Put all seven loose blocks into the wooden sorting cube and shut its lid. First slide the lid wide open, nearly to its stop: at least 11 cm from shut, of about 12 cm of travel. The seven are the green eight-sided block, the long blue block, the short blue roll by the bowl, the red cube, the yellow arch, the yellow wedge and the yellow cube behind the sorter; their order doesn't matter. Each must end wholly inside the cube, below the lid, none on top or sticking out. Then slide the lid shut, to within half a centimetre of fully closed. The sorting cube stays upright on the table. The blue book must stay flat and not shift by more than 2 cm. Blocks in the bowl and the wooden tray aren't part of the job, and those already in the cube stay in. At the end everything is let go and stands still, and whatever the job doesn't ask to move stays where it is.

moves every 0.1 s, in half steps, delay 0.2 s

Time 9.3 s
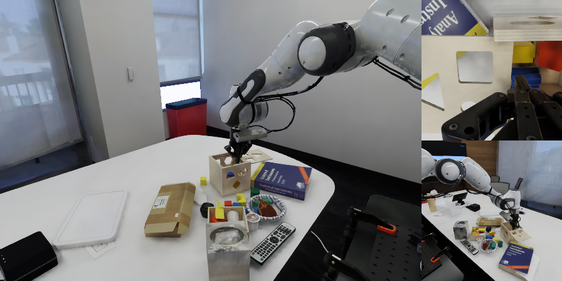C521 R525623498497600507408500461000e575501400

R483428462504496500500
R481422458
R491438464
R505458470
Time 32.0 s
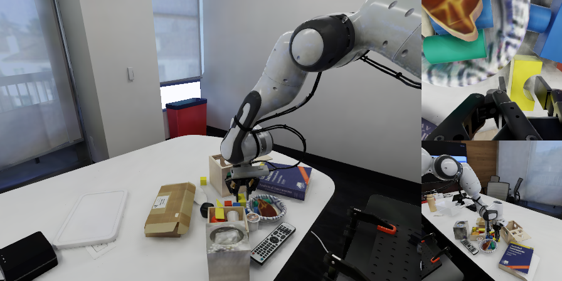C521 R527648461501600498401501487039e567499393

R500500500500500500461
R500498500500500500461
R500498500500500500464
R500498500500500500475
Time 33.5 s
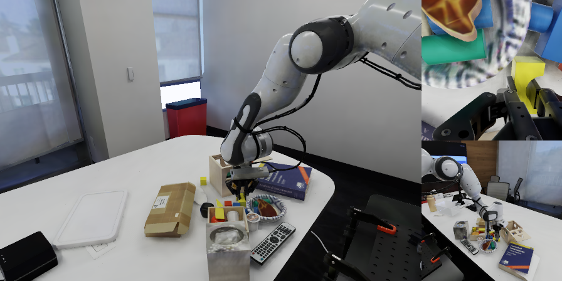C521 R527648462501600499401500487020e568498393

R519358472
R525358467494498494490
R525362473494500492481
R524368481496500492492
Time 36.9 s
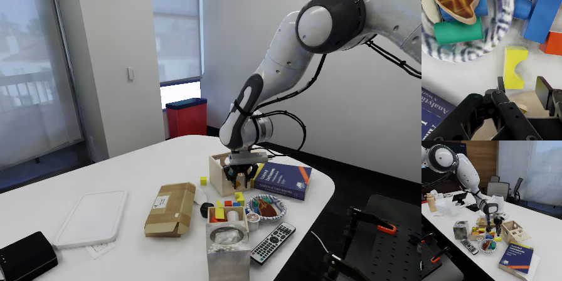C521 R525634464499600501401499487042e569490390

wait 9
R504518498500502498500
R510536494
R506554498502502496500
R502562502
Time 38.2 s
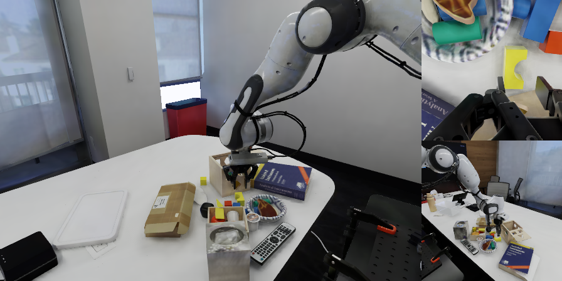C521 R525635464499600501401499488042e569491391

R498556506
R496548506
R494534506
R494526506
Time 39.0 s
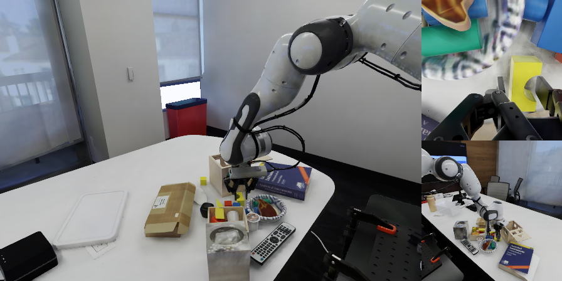C521 R526648464500600502401501489042e567500393

R500502500500500500460
R500498500500500500460
R500498500500500500462
R500498500500500500473
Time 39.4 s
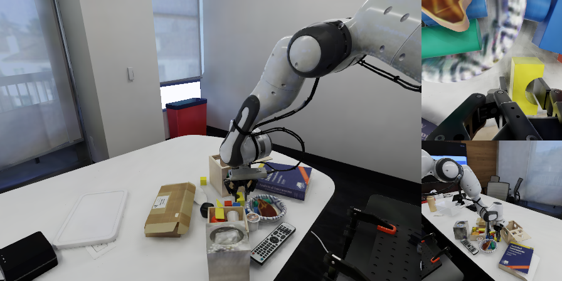C521 R526650464500600502401501489032e566501393

R500498500500500500480
R500498500500500500480
R500498500500500500480
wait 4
R504460492
R508420486
R510388482500502500490
R515364476
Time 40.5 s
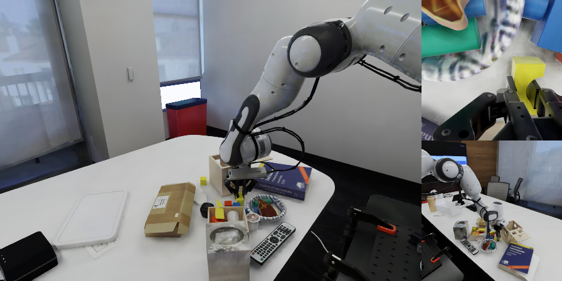C521 R525648465500600502401500490020e567500393

R521358468
R525358463496504496490
R527362463494506494490
R527364467494506494490
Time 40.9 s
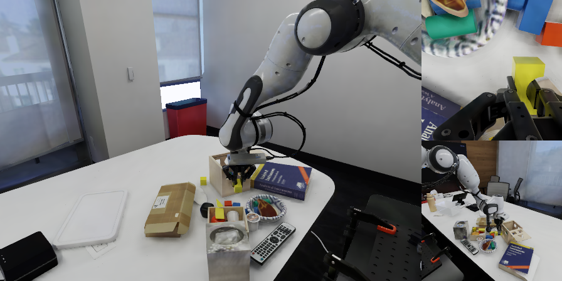C521 R524632466497600504400498490020e569489390

R522370482496508494490
R516376498496510494490
R507404524498514496490
R501430544498516496490
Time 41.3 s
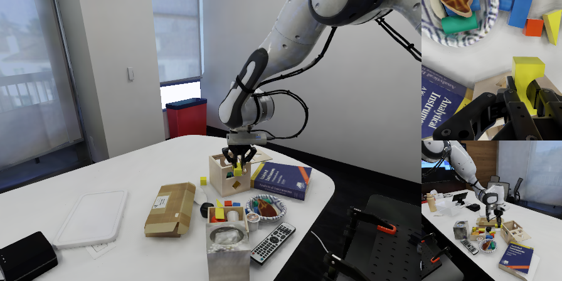C521 R523613466497600504400497494020e572477384

R493454560498518496490
R486484574498518496490
R480508584498518496490
R476526591498518496490
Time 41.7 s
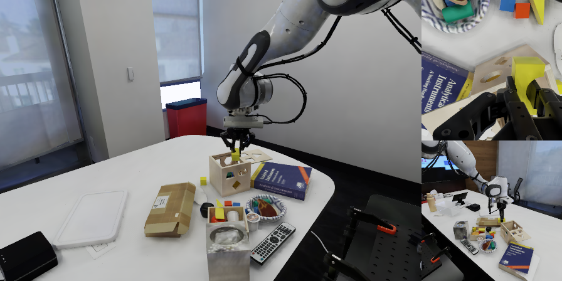C521 R522601473496600505400496502020e574474383

R482530568498512496490
R481544566498512496490
R479554562498512496490
R479558564498512498490
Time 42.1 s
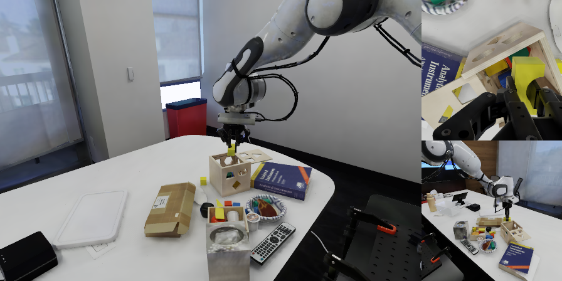C521 R519603484496600506401495510020e572482388

R483552556498510498490
R489552542498506498490
R493550528496504496490
R494544516
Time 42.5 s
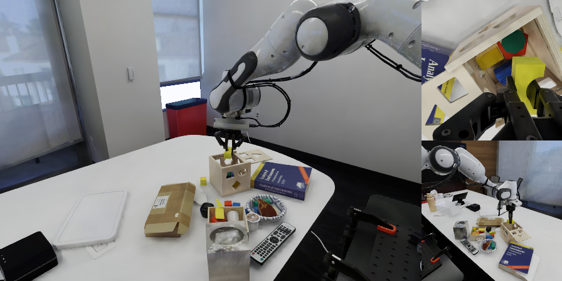C521 R516610492496600507401494515020e570493393

R496538510
R496530508
R498524506
R500522504
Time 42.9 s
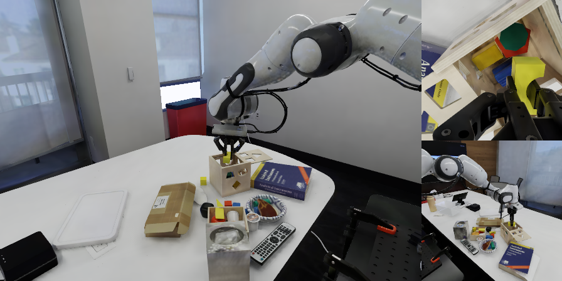C521 R515617495496600507401495516020e569501396

R502520504496502498490
R502520502
R502518502
R500512500
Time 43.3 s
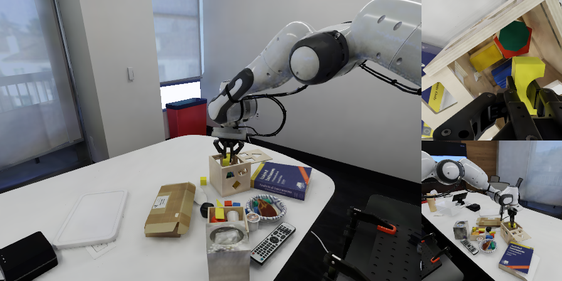C521 R515620496496600507401495517020e569504396

R500506500
hold
hold
R502502496
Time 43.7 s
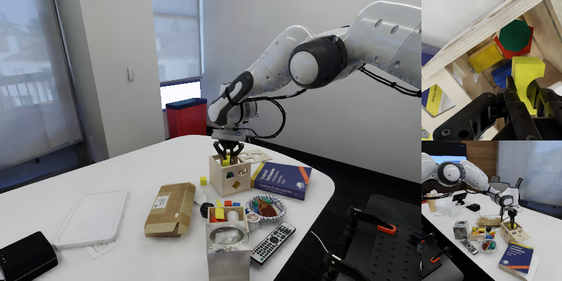C521 R515622496496600508402495517020e569506397

R504502496
R502502496
R502502496
R502502496
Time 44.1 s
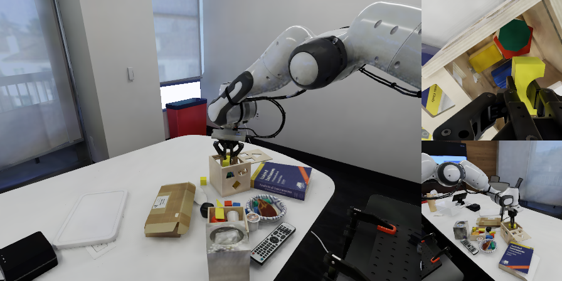C521 R515622496497600507402495517020e569507397

R502500496
R502500496
R502500496
R502500496
R502500496
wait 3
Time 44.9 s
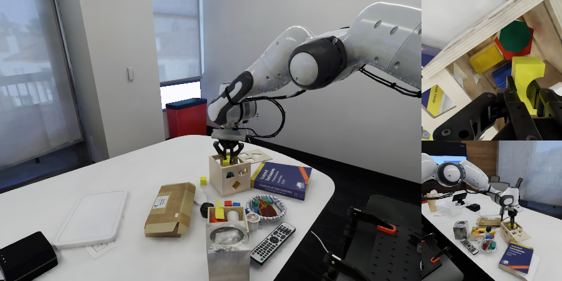C521 R515622496497600506402496517020e569507397

hold
hold
hold
hold
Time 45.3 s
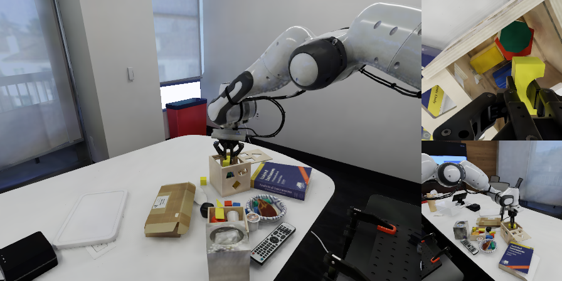C521 R515622496497600506402496517020e569508397

hold
R488516504
R476532509
R476544509
R482550510
R492544510
R496534510
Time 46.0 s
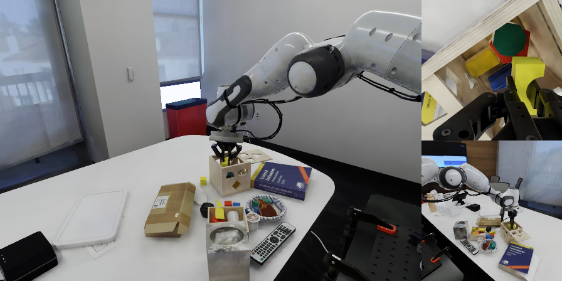C521 R512625496497600505402496517020e569512398

R502538502
R504544496
R506542490
R506540488
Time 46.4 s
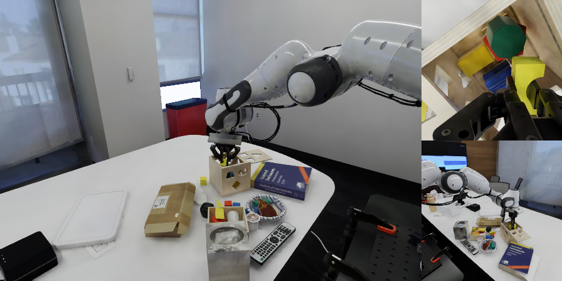C521 R511627498496600506402495518020e569516398

R508540488500500498514
R508540488500500498507
R508540488500500498507
R506532492
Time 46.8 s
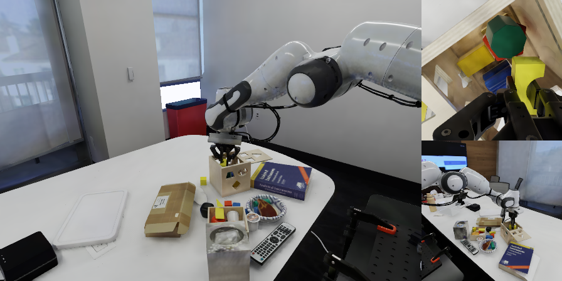C521 R511628498497600506402496518023e569517398

R500514502
R496502504
R496502502
R496502502
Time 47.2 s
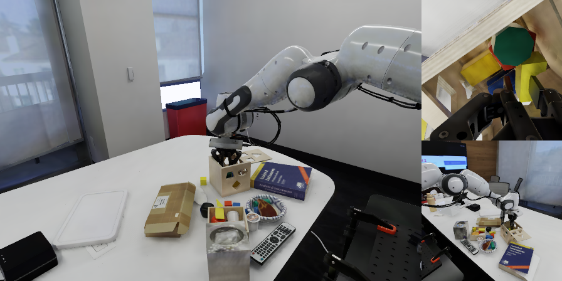C521 R512632496497600505402497518026e569519399

R496502502
R496502502
R496502502
R502462488504484500500
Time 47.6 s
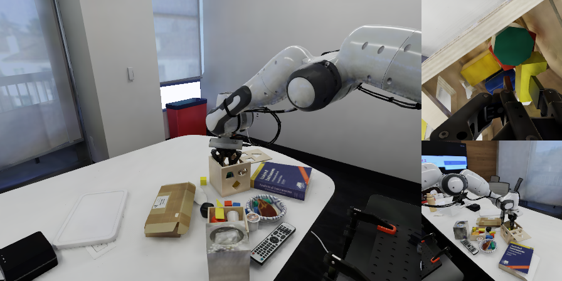C521 R512632496497600505402497518026e569519398

R507422474502470500500
R511398454500456498500
R513380438498448496500
R518390426498442494521
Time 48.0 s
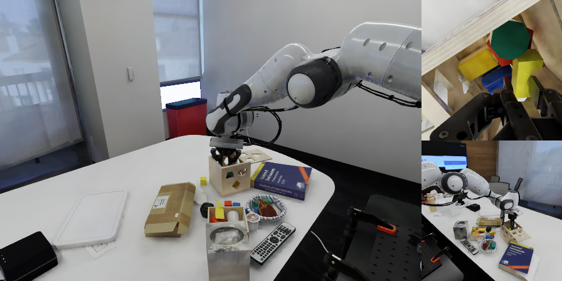C521 R511629497496600507401495511026e569515398

R522406416496440494521
R524430411496440492518
R526446411498440492508
R524460411500440494500
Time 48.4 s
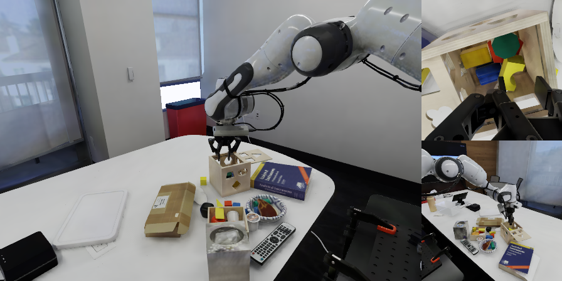C521 R510615490495600505401496485044e569499395

R522466410500440494500
R520472410500440494500
R520474410500440494500
R520476410500440494500
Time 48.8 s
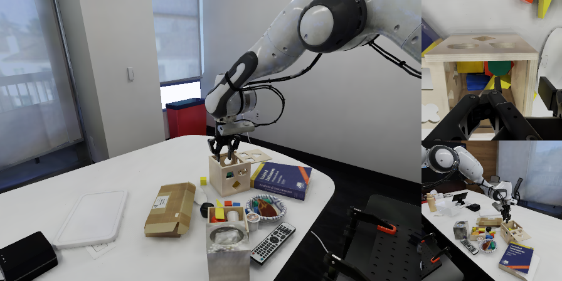C521 R509612480495600503409497458048e571489391

R522478412500440494500
R522482414500440496500
R522486418500440496500
R522496424502440496500
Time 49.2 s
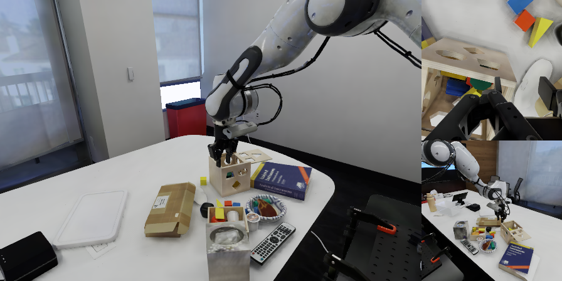C521 R509611468496600502425498434048e572482388

R524504431502440496500
R523518439502440496500
R523528447500440496500
R521546462500442498500
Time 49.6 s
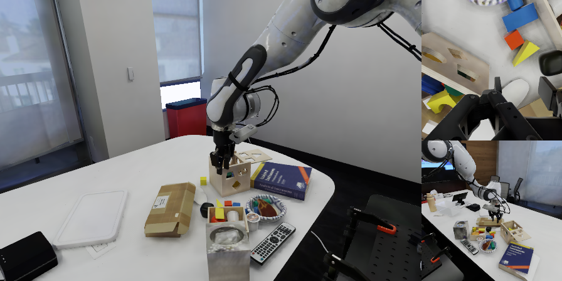C521 R508613458498600501447499415048e573478386

R517556476502446498500
R514554490502456498500
R512554498502464498500
R510548504502470500500
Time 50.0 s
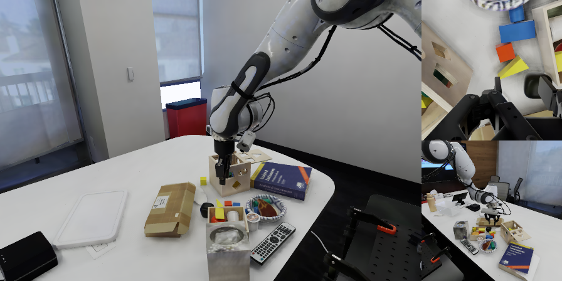C521 R509621451499600500471499404048e573480387

R506540508502474500500
R506532512502478500500
R504526514502482500500
R502520514502484500500
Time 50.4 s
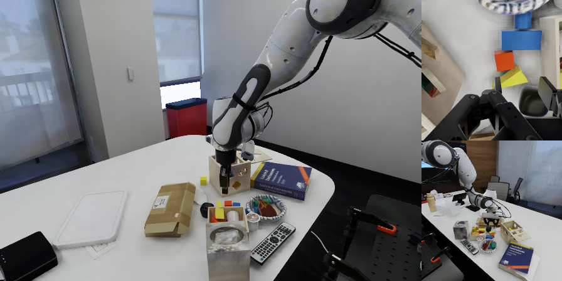C521 R510628450499600499483499401048e572484390

R502518512502486500500
R502518512502486500500
R502518512502486500500
R504516512502486500500
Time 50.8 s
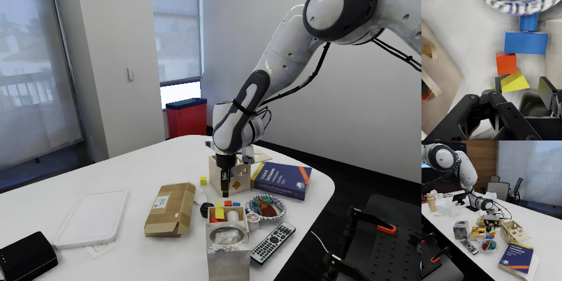C521 R511632450500600499488499401048e572487391

R504510512502490500500
R504504512502492500500
R502500512502492500500
R502496510502492500500
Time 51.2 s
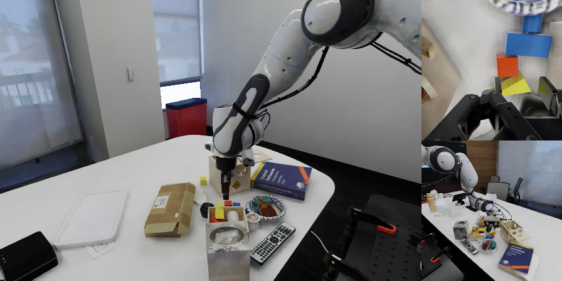C521 R511635450500600499492499400048e571489392

R504496510502494500500
R504498510502494500500
R506498510502494500500
R506498510502494500500
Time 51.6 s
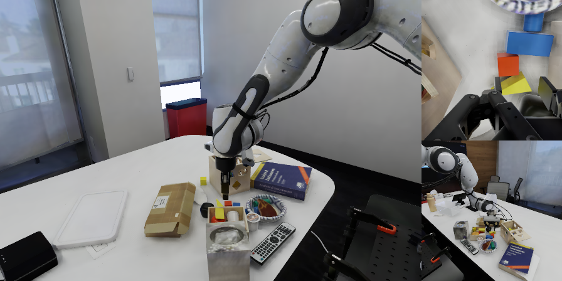C521 R510635451500600499492499400048e571489392

R506498510502494500500
R506498508502494500500
R504498508502494500500
R504498508
R502498506
R502498506
R502498506
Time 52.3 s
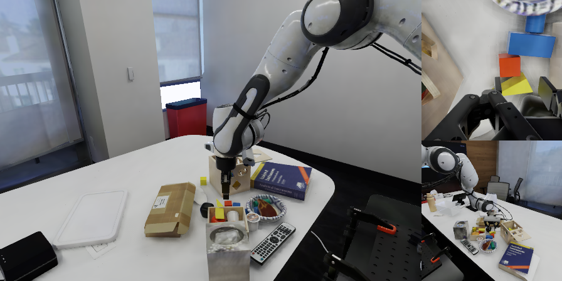C521 R511635451500600500493500400048e572489392

R502498506
R502498504
hold
hold
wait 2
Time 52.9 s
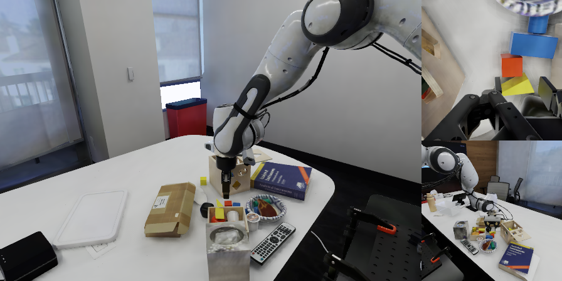C521 R511634452500600500495500400048e572489392

R504520502
R506542504498498498500
R506556506
R504562508
R502558510
R500548510
R498536510
